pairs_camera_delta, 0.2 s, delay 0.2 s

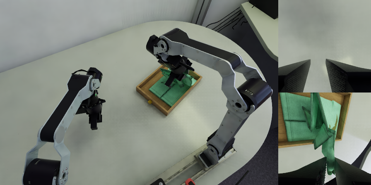R 193 -75 682, 51 23 83, 52 -85 -8, 12. L -171 108 697, 1 56 83, -13 -82 56, 29. Camera 733, 0 -50 -87

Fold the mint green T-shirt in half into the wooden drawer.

R: position x=-36 y=+40 z=+28 rotation rx=+3.4 ry=+4.0 rz=-1.0 grip=-12 | L: position x=+0 y=+0 z=+0 rotation rx=-0.1 ry=+0.0 rz=+0.0 grip=+1
